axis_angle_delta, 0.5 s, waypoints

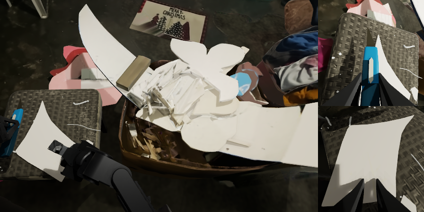R 425 52 18, 39 64 -66, 85 -53 0, 19. L 516 191 79, 55 -25 -80, 7 -94 34, 27. Camera 290 -120 633, 41 -21 -89, -15 -98 16

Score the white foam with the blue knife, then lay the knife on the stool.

right position: -2.3 -0.3 -0.5; rotation: -0.75 0.56 0.34 0.6; gripper: 2.0
left position: 3.9 1.7 0.3; rotation: 0.88 -0.37 -0.31 11.2; gripper: 0.0
